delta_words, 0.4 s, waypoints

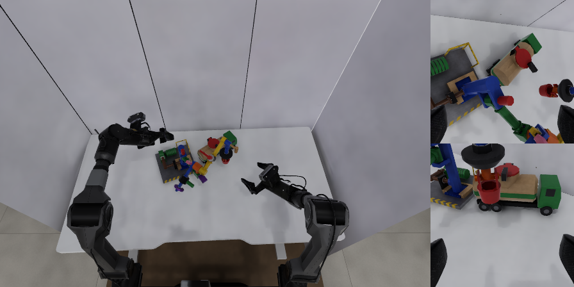R 151 931 477, -68 34 66, 70 1 72, 98. L -217 790 553, 54 73 43, 83 -54 -14, 98. Camera 1071, 0 83 56, 100 1 0

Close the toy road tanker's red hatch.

R up 1 tipaway 0 open 1 L left 4 up 2 away 2 tipaway 1 ccw 1 open 1
